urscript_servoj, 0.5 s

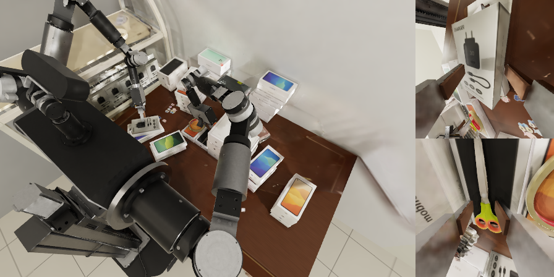R joints -3 115 144 45 -82 85 -105, 470 -78 56, 10 -41 -91, 11 91 -40, 31. L joints -45 89 -117 117 -29 39 -136, 297 252 68, -42 -48 -77, 50 59 -64, 59. Camera -21 -430 918, 42 33 -85, 61 -79 0
servoj([-0.0575, 2.0080, 2.5211, 0.7816, -1.4267, 1.4773, -1.8386]) # right
rq_move(147) # right
servoj([-0.7799, 1.5554, -2.0439, 2.0387, -0.5023, 0.6863, -2.3730]) # left
rq_move(51) # left

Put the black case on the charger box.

servoj([0.0115, 1.9854, 2.5938, 0.8033, -1.4006, 1.4802, -1.8825]) # right
rq_move(144) # right
servoj([-0.8437, 1.5473, -2.0214, 1.9593, -0.4624, 0.8617, -2.3960]) # left
rq_move(70) # left
